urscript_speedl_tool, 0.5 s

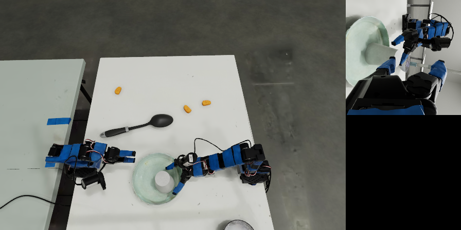R -16 760 162, -91 42 -5, -6 0 100, 80. L -147 691 196, 94 33 -7, 33 -94 1, 64. Camera 844, 0 88 47, 100 1 0

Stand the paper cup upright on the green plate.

speedl(in_tool([-0.006, -0.001, 0.036, 0.00, 0.00, 0.00]), a=5) # right
rq_move(96) # right
speedl(in_tool([0.000, 0.000, 0.000, 0.00, 0.00, 0.00]), a=5) # left
rq_move(114) # left
